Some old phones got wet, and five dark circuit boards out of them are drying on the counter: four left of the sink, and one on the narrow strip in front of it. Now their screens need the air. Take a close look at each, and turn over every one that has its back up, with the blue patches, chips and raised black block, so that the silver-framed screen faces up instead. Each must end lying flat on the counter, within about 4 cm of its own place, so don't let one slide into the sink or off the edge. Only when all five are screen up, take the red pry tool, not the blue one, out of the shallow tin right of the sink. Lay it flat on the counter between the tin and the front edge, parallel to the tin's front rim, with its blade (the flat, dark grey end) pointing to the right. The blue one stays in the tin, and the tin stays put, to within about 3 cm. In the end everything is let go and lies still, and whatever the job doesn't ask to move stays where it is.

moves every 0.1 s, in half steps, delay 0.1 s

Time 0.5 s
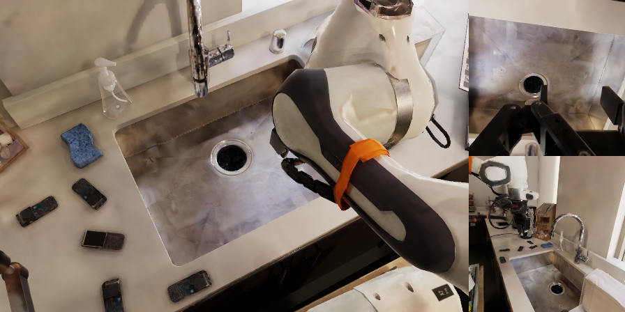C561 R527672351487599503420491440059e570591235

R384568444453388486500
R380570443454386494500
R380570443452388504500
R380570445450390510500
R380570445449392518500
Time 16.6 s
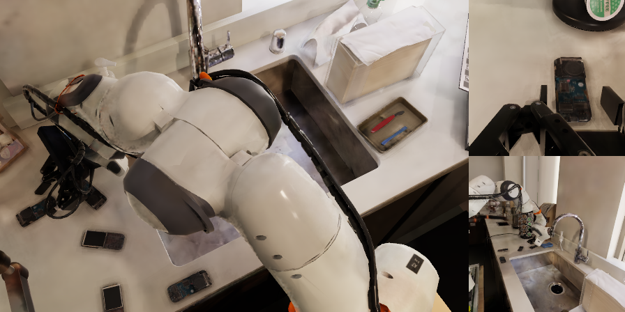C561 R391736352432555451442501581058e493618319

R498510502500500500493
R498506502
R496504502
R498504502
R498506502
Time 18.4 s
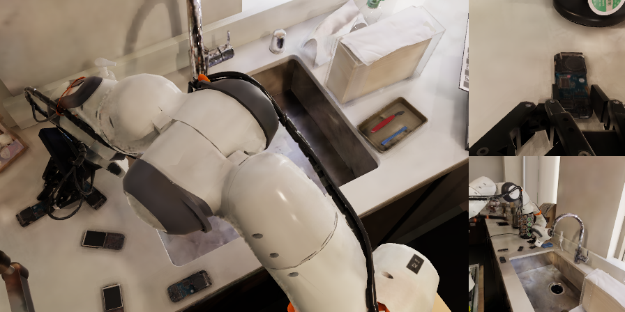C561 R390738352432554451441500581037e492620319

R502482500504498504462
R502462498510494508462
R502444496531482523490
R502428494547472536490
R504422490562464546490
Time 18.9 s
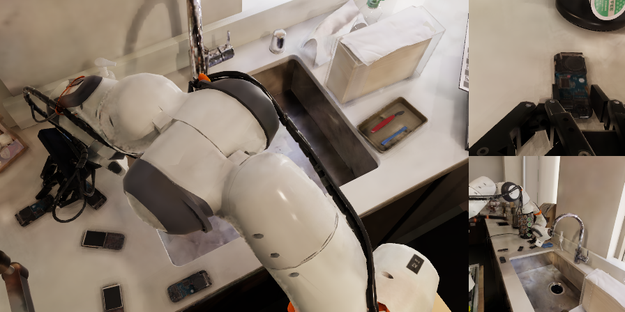C561 R390737352432555451437490577037e492619319

R507422484570460549490
R511430482574460551490
R515436479576458553490
R517440479576458551490
R517444481578460551490
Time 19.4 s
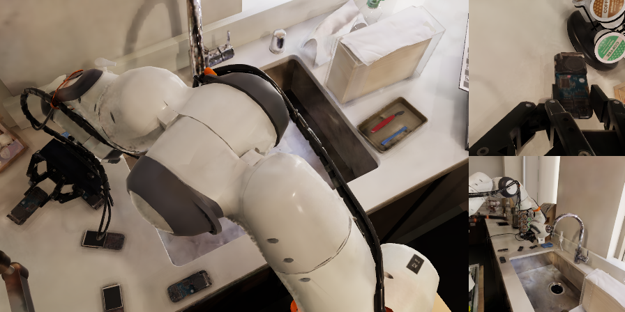C561 R388728352427553457432437537037e495613316

R515444483578460549490
R513444483580460549490
R513446485582460547490
R513448485582462547490
R512450488582462545490
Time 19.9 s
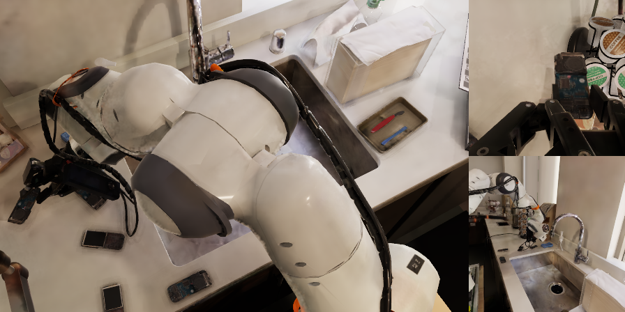C561 R388724351423550462450414487037e497609314

R512452488584462545490
R510454490586464543490
R510456490586464543490e531462485
R510460490586466541490e530466487
R508462492586466539490
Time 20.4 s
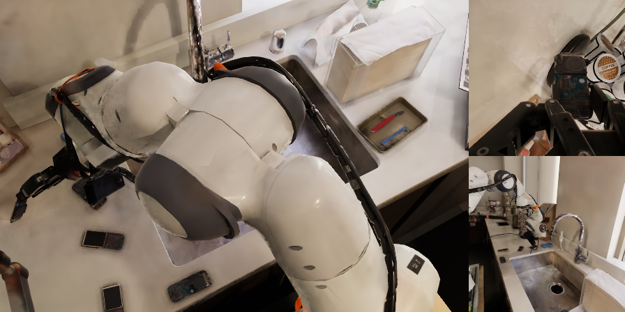C561 R387721351418547468484426434037e499606313

R508468494588466539490
R506472494587466537490
R504480492585468535490
R502488492583470533490
R500502490567478525490
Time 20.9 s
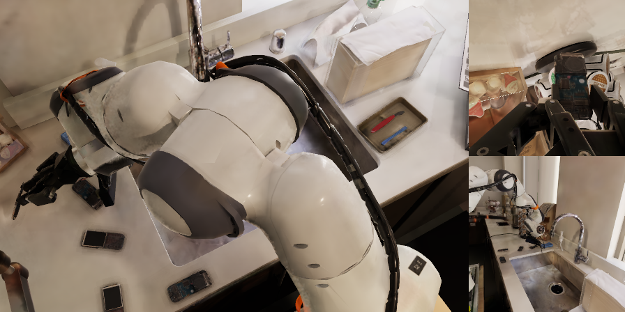C561 R385720351414543473515471406037e499606313

R496516488551484518490
R494530488530492511490
R494540490518496507490
R500536496510498504490
R504528504506500504490
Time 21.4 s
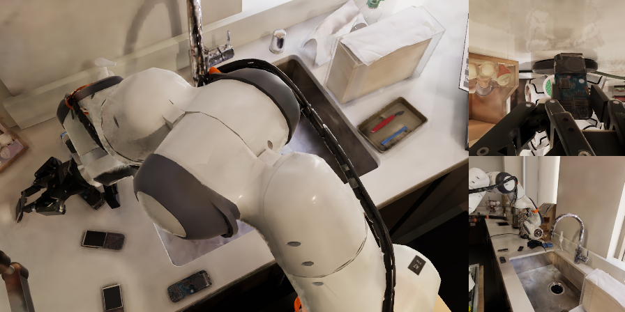C561 R385726349413542475526496403037e498608314

R502508506504500504490
R502502506
R500496504504500504522
R500494504502500504522
R500494504502500504522
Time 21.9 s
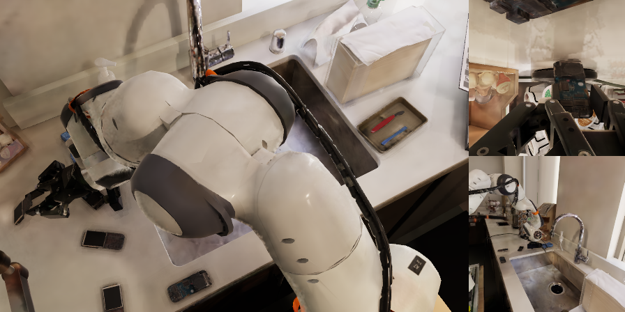C561 R386729349413542476526498403040e497610315

R500492504502502504515
R498488504502502504506
R498486504
R500488500
R500490498
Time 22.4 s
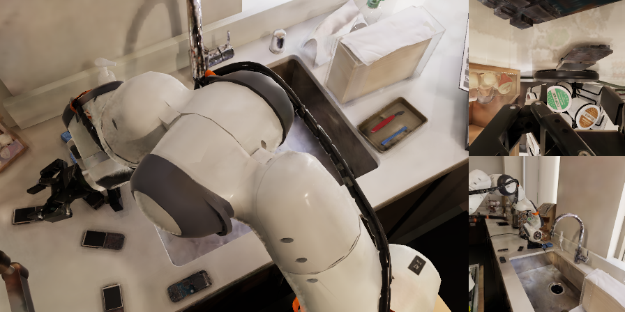C561 R386729350412541477525499403059e496610315

R502492496
R502492496
R502494496
R502496496
R504498496
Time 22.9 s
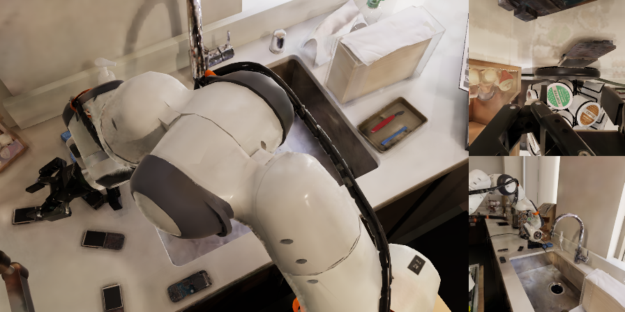C561 R385728350412541477525500403059e496610315

R504500496
R506500498
R506500498
R504500498
hold
hold
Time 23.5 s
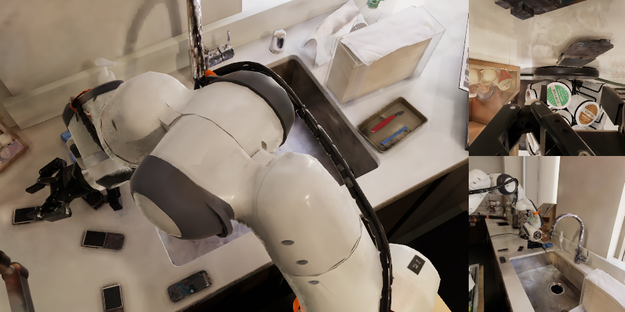C561 R386728349412541477525500403059e497609314

hold
hold
R512492504498506490500
R524486507495514482500
R551486514493530464500
R571486517490544450500
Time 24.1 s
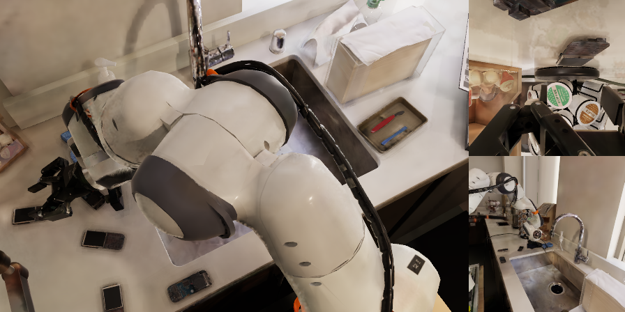C561 R388728350413544479522497402059e498607313

R589490517490556444500
R597492516492564444500
R603502516494570448500
R605512518496574452500
R593522518499568462500
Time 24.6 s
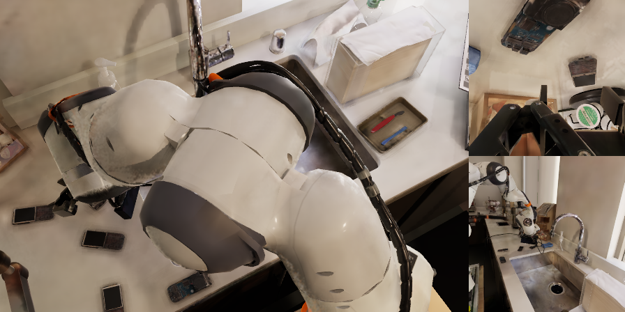C561 R403727354429570506483491402059e501598302

R581528519503562468500
R561532520503546478500
R541532522507534482500
R523534523507520486500
R511538522508514488500
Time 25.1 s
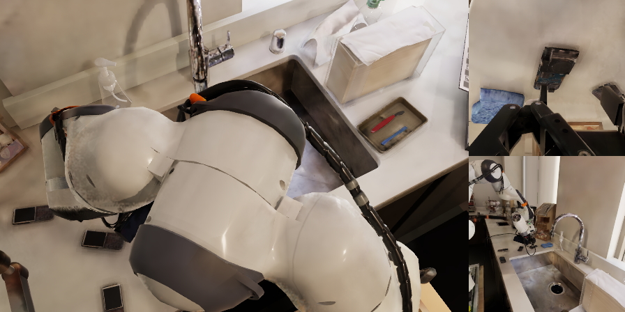C561 R417730355446579527449494414059e499597294

R503534520508506490500
R497526518506502490500
R493518516506500492500
R491514516506498492500e478520499
R493512516506498492500
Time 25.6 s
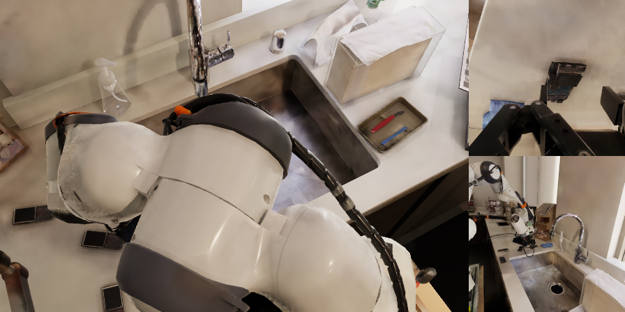C561 R419733356449580530445496417059e495598292

R493512514506498492500
R492512512504498494500
R494510508504498494500
R498506506
hold
